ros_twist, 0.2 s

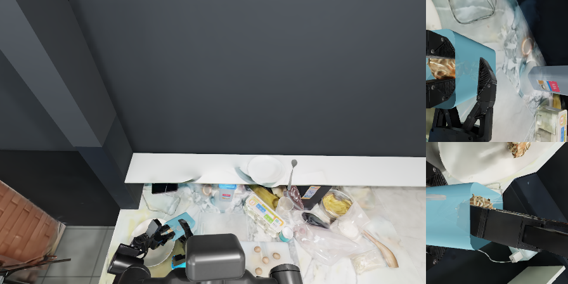R 375 173 77, 83 55 -12, 35 -35 87, 59. L 333 200 106, 52 -52 -67, -71 -71 0, 27. Camera -53 10 1303, 65 -2 -76, 0 -100 3

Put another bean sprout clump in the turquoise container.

right_twist: {linear: {x: 0.000, y: 0.000, z: 0.000}, angular: {x: 0.00, y: 0.00, z: 0.00}}
right_gripper: {position: 0.018}
left_twist: {linear: {x: 0.000, y: 0.000, z: 0.000}, angular: {x: 0.00, y: 0.00, z: 0.00}}
left_gripper: {position: 0.037}
